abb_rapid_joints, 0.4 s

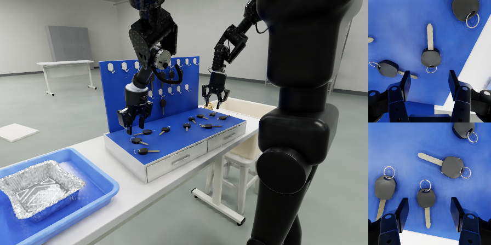R joints 87 -21 -47 65 -124 -5 33, 377 -171 122, 5 19 -98, 98 20 9, 57. L joints -51 38 -2 -79 62 -14 30, 405 261 122, 22 -2 -97, -12 99 -5, 56. Camera -186 624 410, 64 -67 -36, -72 -69 0
T_ROB_R: MoveAbsJ [86.8,-20.8,-46.6,65.3,-124.1,-4.6,33.5], vmax, fine, tool0;
T_ROB_R: g_MoveTo 56.9;
T_ROB_L: MoveAbsJ [-51.2,37.9,-1.5,-79.4,62.5,-14.5,30.0], vmax, fine, tool0;
T_ROB_L: g_MoveTo 55.8;

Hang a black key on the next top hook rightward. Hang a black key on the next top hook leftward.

T_ROB_R: MoveAbsJ [86.1,-17.8,-46.9,59.6,-124.0,-6.3,39.6], vmax, fine, tool0;
T_ROB_R: g_MoveTo 57.7;
T_ROB_L: MoveAbsJ [-53.6,35.8,-1.7,-76.3,58.5,-19.1,32.5], vmax, fine, tool0;
T_ROB_L: g_MoveTo 56.1;
